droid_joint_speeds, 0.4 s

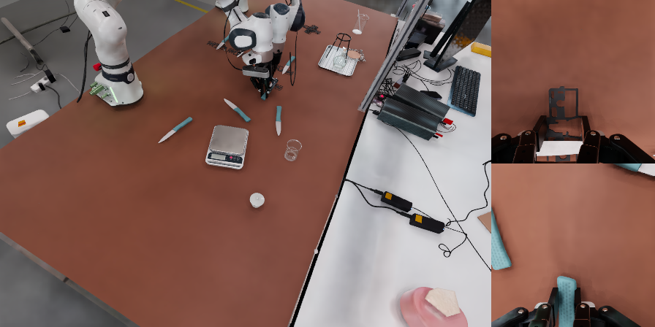R joints 67 41 -31 -115 21 156 114, 532 -179 17, 21 -6 -97, -98 -2 -21, 21. L joints -33 68 -31 -58 32 121 117, 503 -67 11, 0 -3 -100, -1 100 -3, 44. Camera 866 -1163 848, -21 55 -81, 88 46 8

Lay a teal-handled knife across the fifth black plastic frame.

[0.00, 0.00, 0.00, 0.00, 0.01, 0.00, 0.00, 1.00, 0.00, 0.00, 0.00, 0.00, 0.00, 0.00, 0.00, 0.95]
